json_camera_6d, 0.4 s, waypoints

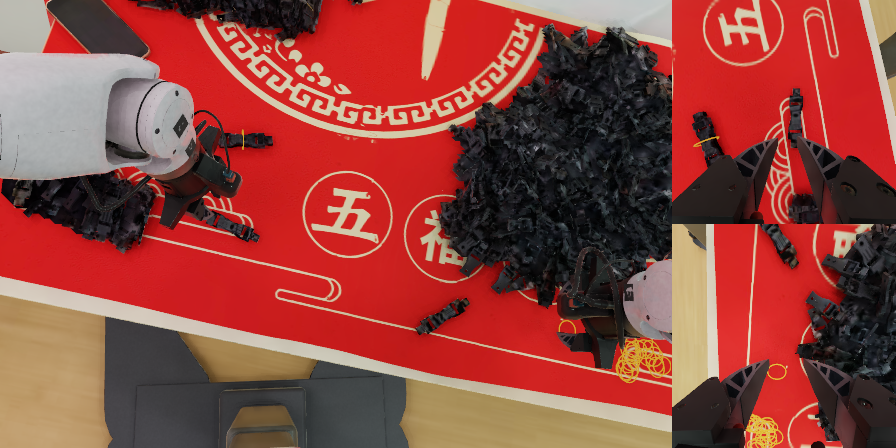R 352 140 841, -19 23 95, 7 -97 25, 46. L -184 -32 821, 10 33 94, -35 89 -28, 35. Camera 851, 12 -25 -96
{"right": {"position": [0.352, 0.140, 0.841], "rotation": [-0.978, -0.119, -0.170, 0.075, -0.965, 0.250], "gripper": 0.046}, "left": {"position": [-0.184, -0.032, 0.821], "rotation": [0.930, 0.305, -0.206, -0.354, 0.894, -0.276], "gripper": 0.035}}

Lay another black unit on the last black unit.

{"right": {"position": [0.374, 0.160, 0.843], "rotation": [-0.988, -0.111, -0.105, 0.081, -0.964, 0.255], "gripper": 0.046}, "left": {"position": [-0.186, -0.020, 0.816], "rotation": [0.911, 0.335, -0.239, -0.394, 0.878, -0.272], "gripper": 0.036}}
